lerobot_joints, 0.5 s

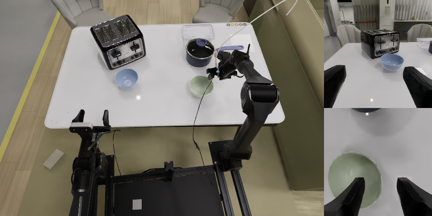R joints -11 105 -74 16 50 -13, 405 -294 106, 27 18 -95, -1 -98 -19, 46. L joints -6 1 3 -1 5 3, 185 290 197, 100 -4 -7, -4 -100 -4, 82. Camera -184 8 910, 47 -1 -88, -5 -100 -2
{"right_j1.pos": -10.8, "right_j2.pos": 105.0, "right_j3.pos": -73.9, "right_j4.pos": 16.4, "right_j5.pos": 49.8, "right_j6.pos": -13.1, "right_grip.pos": 57, "left_j1.pos": -5.8, "left_j2.pos": 0.6, "left_j3.pos": 2.9, "left_j4.pos": -1.5, "left_j5.pos": 4.9, "left_j6.pos": 2.5, "left_grip.pos": 100}

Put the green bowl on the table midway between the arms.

{"right_j1.pos": -10.5, "right_j2.pos": 105.7, "right_j3.pos": -68.9, "right_j4.pos": 18.3, "right_j5.pos": 44.4, "right_j6.pos": -15.3, "right_grip.pos": 56, "left_j1.pos": -5.8, "left_j2.pos": 14.6, "left_j3.pos": -7.5, "left_j4.pos": -1.9, "left_j5.pos": 9.4, "left_j6.pos": 2.0, "left_grip.pos": 100}
